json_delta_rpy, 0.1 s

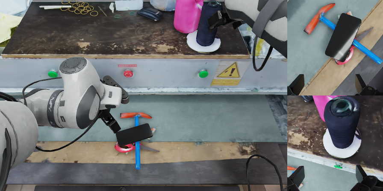R 619 -252 472, 45 18 -87, 27 -96 -6, 88. L 414 140 193, 8 -13 -99, -76 -65 3, 88. Camera -2 7 933, 59 0 -80, 0 -100 0

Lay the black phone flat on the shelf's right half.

{"right": {"position": {"x": -10.6, "y": -0.3, "z": -10.2}, "rotation": {"roll": 0.0, "pitch": 0.2, "yaw": 2.5}}, "left": {"position": {"x": 2.2, "y": -6.5, "z": -9.7}, "rotation": {"roll": -0.3, "pitch": 0.7, "yaw": -2.5}}}
